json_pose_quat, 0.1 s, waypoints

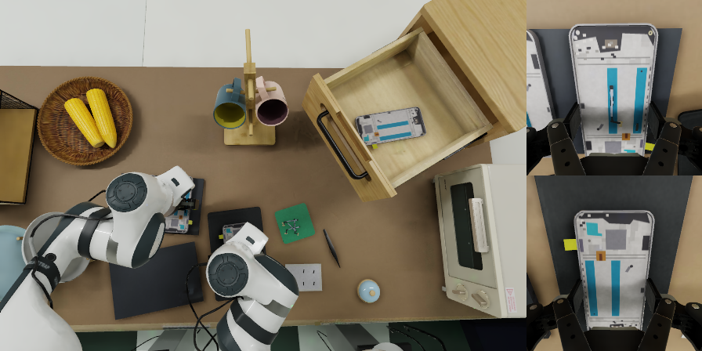R 381 73 30, 0 0 -100, 11 -99 0, 76. L 521 249 25, 0 0 -100, -9 -100 0, 76. Camera 468 28 873, 16 -4 -99, -2 -100 3
{"right": {"position": [0.381, 0.073, 0.030], "rotation": [0.001, -0.999, -0.054, 0.001], "gripper": 0.076}, "left": {"position": [0.521, 0.249, 0.025], "rotation": [0.002, -0.999, 0.044, 0.000], "gripper": 0.076}}

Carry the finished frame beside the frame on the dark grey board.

{"right": {"position": [0.380, 0.072, 0.030], "rotation": [0.002, -0.999, -0.052, 0.003], "gripper": 0.060}, "left": {"position": [0.523, 0.248, 0.019], "rotation": [0.000, -0.999, 0.043, 0.000], "gripper": 0.060}}
